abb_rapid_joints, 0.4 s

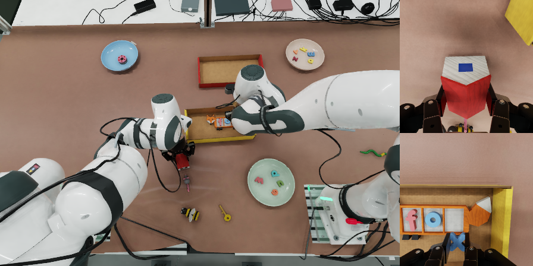R joints 72 21 -24 -129 15 145 33, 349 -134 56, -2 -2 -100, 6 -100 2, 23. L joints 56 -37 -115 -137 -69 118 -22, 173 123 40, -37 -9 -93, 24 -97 0, 52. Camera -12 26 938, 33 2 -94, -1 -100 -2
T_ROB_R: MoveAbsJ [72.3,21.1,-23.6,-129.3,15.1,145.4,33.5], vmax, fine, tool0;
T_ROB_R: g_MoveTo 23.4;
T_ROB_L: MoveAbsJ [56.5,-36.9,-114.7,-136.9,-68.7,118.2,-22.0], vmax, fine, tool0;
T_ROB_L: g_MoveTo 51.6;

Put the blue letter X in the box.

T_ROB_R: MoveAbsJ [70.1,25.3,-22.0,-126.3,17.6,147.9,31.5], vmax, fine, tool0;
T_ROB_R: g_MoveTo 0.0;
T_ROB_L: MoveAbsJ [56.4,-37.9,-114.8,-137.1,-69.8,118.0,-21.3], vmax, fine, tool0;
T_ROB_L: g_MoveTo 11.9;
